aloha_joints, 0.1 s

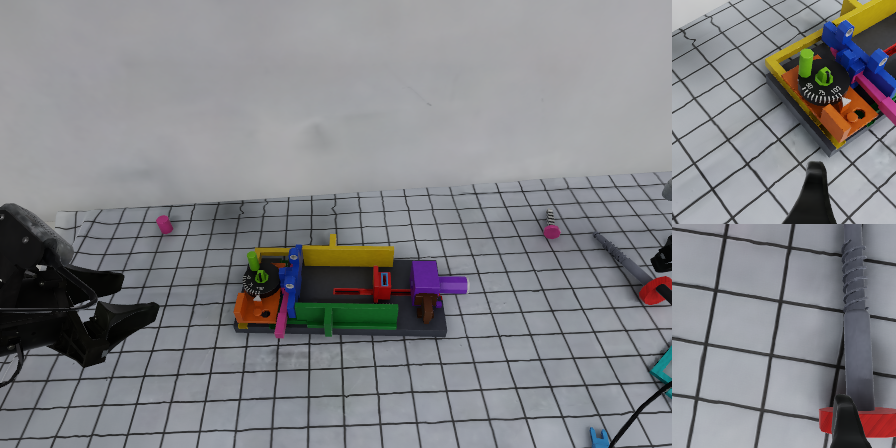R joints -24 107 -72 22 42 -51, 398 -438 88, 37 7 -93, 18 -98 0, 36. L joints 35 66 -39 -59 62 99, 276 275 207, 60 -49 -63, -63 -78 0, 59. Camera 24 39 577, 69 2 -72, -1 -100 -4
[0.603, 1.157, -0.680, -1.035, 1.085, 1.728, 0.59, -0.428, 1.865, -1.252, 0.377, 0.738, -0.895, 0.36]

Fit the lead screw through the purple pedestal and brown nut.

[0.603, 1.157, -0.680, -1.035, 1.085, 1.728, 0.60, -0.409, 1.958, -1.256, 0.411, 0.661, -0.924, 0.35]
